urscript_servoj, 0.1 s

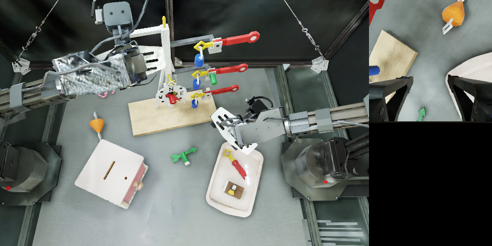R joints -5 -5 37 150 -59 -30, 109 -175 85, 43 -1 -90, -67 -67 -31, 55. L joints 6 13 -29 44 106 -84, 179 88 336, 66 14 -74, -21 98 0, 20. Camera -196 -27 821, 42 -2 -91, -2 -100 1
servoj([-0.0808, -0.0826, 0.6426, 2.6261, -1.0302, -0.5207]) # right
rq_move(35) # right
servoj([0.1048, 0.2266, -0.5068, 0.7678, 1.8471, -1.4680]) # left
rq_move(176) # left

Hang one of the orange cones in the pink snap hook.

servoj([-0.1982, -0.1155, 0.7720, 2.5901, -1.0858, -0.2301]) # right
rq_move(33) # right
rq_move(216) # left
